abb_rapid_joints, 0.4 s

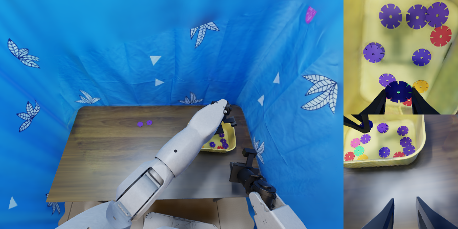R joints 24 -24 17 119 -41 -41 -26, 401 -161 116, 64 16 -75, 9 -99 -14, 27. L joints 23 -1 -35 -70 -79 50 90, 558 -55 78, 0 0 -100, -95 -30 0, 30. Torso joints -182. Base. Head 10 58. Camera 147 69 844, 53 9 -84, 18 -98 0
T_ROB_R: MoveAbsJ [24.4,-24.3,16.6,119.0,-40.8,-40.6,-26.4], vmax, fine, tool0;
T_ROB_R: g_MoveTo 26.6;
T_ROB_L: MoveAbsJ [22.6,-1.4,-34.5,-70.2,-79.0,50.4,90.2], vmax, fine, tool0;
T_ROB_L: g_MoveTo 30.4;
Set_torso [-181.8];
Set_base [0.0,0.0,0.0];
Set_head [10.2,57.5];

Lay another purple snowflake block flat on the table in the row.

T_ROB_R: g_MoveTo 28.2;
T_ROB_L: MoveAbsJ [22.6,-1.7,-33.3,-70.2,-80.8,50.0,90.4], vmax, fine, tool0;
T_ROB_L: g_MoveTo 24.6;
